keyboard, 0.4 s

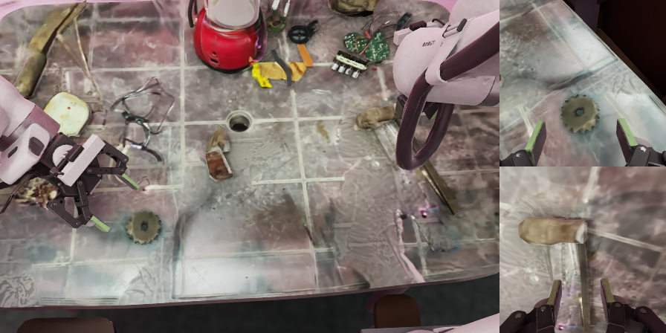R 351 772 474, 0 100 1, 93 -1 38, 50. L -196 787 285, 65 66 -37, -47 -3 -88, 85. Camera 854, 3 90 42, 100 -4 0

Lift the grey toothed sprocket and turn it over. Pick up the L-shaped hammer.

R> f9 w2 k1 q1 L> d7 f9 s4 e3 l1
